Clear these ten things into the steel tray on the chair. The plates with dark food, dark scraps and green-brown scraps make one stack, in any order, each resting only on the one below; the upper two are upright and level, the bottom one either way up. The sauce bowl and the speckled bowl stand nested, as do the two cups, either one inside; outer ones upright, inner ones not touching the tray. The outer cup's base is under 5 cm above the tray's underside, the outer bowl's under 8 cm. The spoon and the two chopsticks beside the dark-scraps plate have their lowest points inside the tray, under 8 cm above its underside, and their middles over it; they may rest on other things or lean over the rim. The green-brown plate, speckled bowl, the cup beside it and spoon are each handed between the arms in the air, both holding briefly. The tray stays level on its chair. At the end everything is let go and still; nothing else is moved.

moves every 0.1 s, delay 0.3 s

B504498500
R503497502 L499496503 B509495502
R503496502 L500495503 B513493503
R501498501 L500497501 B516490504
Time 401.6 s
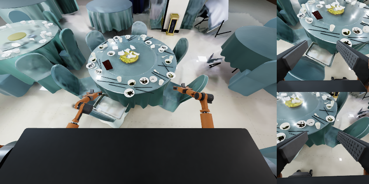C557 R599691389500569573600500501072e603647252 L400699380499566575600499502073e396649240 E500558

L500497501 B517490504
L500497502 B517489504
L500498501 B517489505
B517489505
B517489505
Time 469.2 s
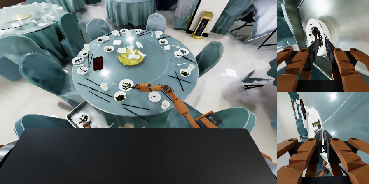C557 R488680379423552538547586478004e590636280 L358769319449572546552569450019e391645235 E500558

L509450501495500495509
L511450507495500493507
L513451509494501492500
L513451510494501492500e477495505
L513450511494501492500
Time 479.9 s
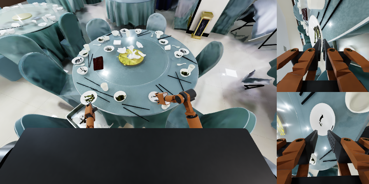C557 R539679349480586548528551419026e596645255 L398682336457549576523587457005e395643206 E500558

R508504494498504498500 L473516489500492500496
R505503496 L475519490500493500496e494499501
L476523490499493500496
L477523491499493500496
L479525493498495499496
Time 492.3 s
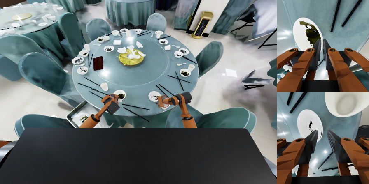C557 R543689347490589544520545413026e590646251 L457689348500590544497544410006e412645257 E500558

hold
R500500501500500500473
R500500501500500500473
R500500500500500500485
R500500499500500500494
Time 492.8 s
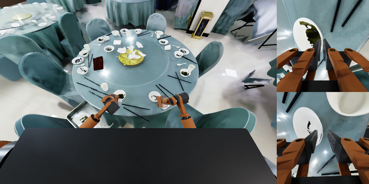C557 R543694349490589544520545413021e590646251 L457689348500590544497544410006e412645257 E500558

R500500500500500500494
R500500501500500500494
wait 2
R500494500
R500488500
R499481500
R500475500
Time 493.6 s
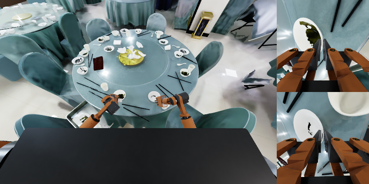C557 R543693349490589544520545413006e590646252 L457689348500590544497544410006e412645257 E500558

R500485501
R500497501e494500499
Re495500498
hold
hold
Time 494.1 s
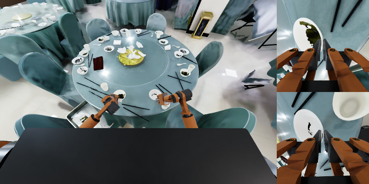C557 R544685349490589544520545413006e589645255 L457689348500590544497544410006e412645257 E500558

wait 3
R491498505500496500494 L486497504500497500495
R482496509500492500494 L471493507500493500495
R480495510500492500494 L468492508500492500495
R479495510500492500494 L468493508500492500495
R479495510500492500494 L467493507500492500495
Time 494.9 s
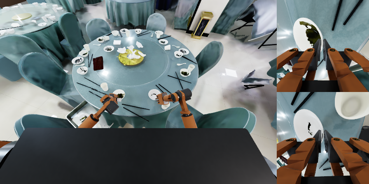C557 R542685350489589543523545414006e588645256 L453688350500589545500545411006e411645257 E500558

R480495510500493500494 L468493506500492500495
R480496510499491501494 L468494506500492500495
R480496510499489501494 L467494504499492500495
R480496510500489500494 L467494503499491500495
R480496511500490500494 L466495502500491501495
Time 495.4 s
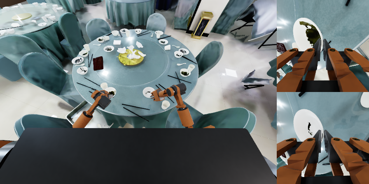C557 R531683355482590540537544418006e584642265 L435684353492590544514544411006e407645258 E500558

R480496510500490500494 L466496500500491501495
R480496510500490500494 L467496500500490500495
R479497510500491501494 L467497497500490500495
R479497510500490501494 L466498494500491500495
R480497510500490500494 L466498493500491500495
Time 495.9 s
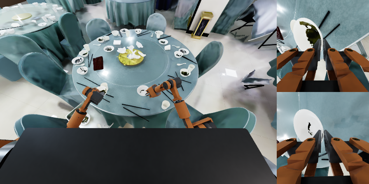C557 R520681360474590535552544427006e582638274 L417681354484590541529544415006e402644259 E500558

R480496511500491500494 L468500489500490500495
R479497511499490500494 L469502486500489500495
R479498511499490500494 L469503486499490500495e502503489
R479498511500491501494 L471506483499490500495e504503486
R479498510500492501494 L474510480500489500495
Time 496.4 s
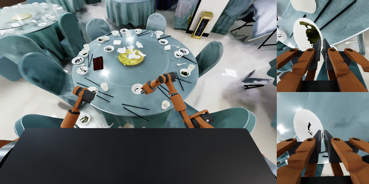C557 R509680366468590529565543438006e578633283 L399680351477590538544544422006e399645256 E500558

R480499510500493500494 L475512479500489501495
R480499511500493500494 L479516479500489500495
R479499511500493500494 L482520478499490500495
R480499511500494500494 L484521478499491500495
R483499508500495500494 L488524479500495500495
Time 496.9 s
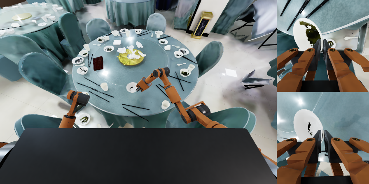C557 R498680371463590522574543449006e572625292 L384684340469590532559544433006e399646247 E500558

R486500507500495500494 L491527479e504502469
R487500507500495500494 L493527479e504501469
R493499504 L496528480
R498499501 L497530480
L498529480
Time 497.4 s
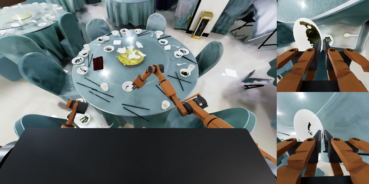C557 R489680376461590518580543457006e566618299 L377696330467590529566544440006e400647233 E500558

L500529481
L501530482
L502530482
L502530483
Re505500503 L502530483
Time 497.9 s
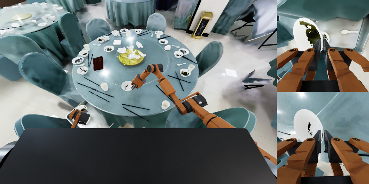C557 R488680377461590518580543458006e565616300 L377712320467590529566544440006e400646219 E500558

Re505500503 L502529482
L502530482e508497486
L502530483e508498488
L503529483
L502529483
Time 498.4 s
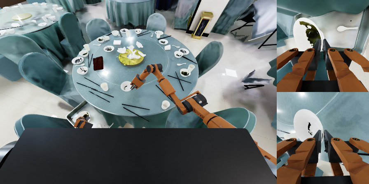C557 R486680376460590517580543459006e565616300 L378728311467590529566544439006e401644210 E500558

L502530483
L502530484
L502531487
L502532490
L501532491
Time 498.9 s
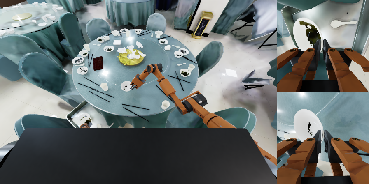C557 R486680376460590517580543459006e565615301 L379744302467590529566544440006e404643205 E500558

L500529495
L500525499
L500520501
L500516501
L500513500
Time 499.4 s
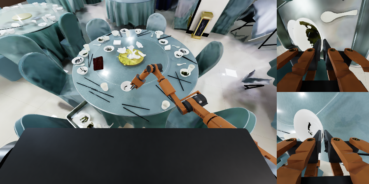C557 R486680376460590517580543459006e565615301 L380761296466590528566544439006e406644208 E500558

L500510500
L500508501
L500507501
L500506500
L500505500
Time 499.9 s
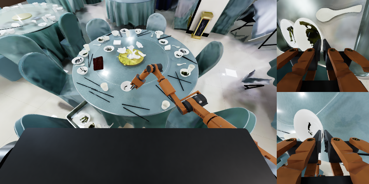C557 R486680376460590517580543459006e565615301 L380769296466590528566544439006e406645212 E500558

L500505500
L499505500
L500505500
L500502501
Le495500501
